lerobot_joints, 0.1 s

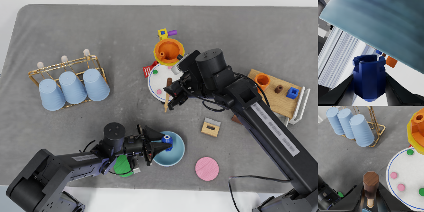R joints 34 94 93 -44 -24 0, 337 0 266, 30 69 -65, 74 -60 -30, 13. L joints -32 93 22 50 45 166, 225 4 96, 16 -95 -26, 83 28 -48, 34. Camera -2 2 976, 37 3 -93, 2 -100 -2
{"right_j1.pos": 34.1, "right_j2.pos": 93.7, "right_j3.pos": 93.3, "right_j4.pos": -43.7, "right_j5.pos": -24.2, "right_j6.pos": 0.2, "right_grip.pos": 14, "left_j1.pos": -32.5, "left_j2.pos": 93.1, "left_j3.pos": 22.2, "left_j4.pos": 50.0, "left_j5.pos": 45.3, "left_j6.pos": 166.3, "left_grip.pos": 37}

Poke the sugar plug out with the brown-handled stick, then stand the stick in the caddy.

{"right_j1.pos": 35.6, "right_j2.pos": 94.3, "right_j3.pos": 92.0, "right_j4.pos": -46.5, "right_j5.pos": -23.6, "right_j6.pos": 2.1, "right_grip.pos": 0, "left_j1.pos": -32.5, "left_j2.pos": 93.1, "left_j3.pos": 22.2, "left_j4.pos": 50.0, "left_j5.pos": 45.3, "left_j6.pos": 166.3, "left_grip.pos": 0}
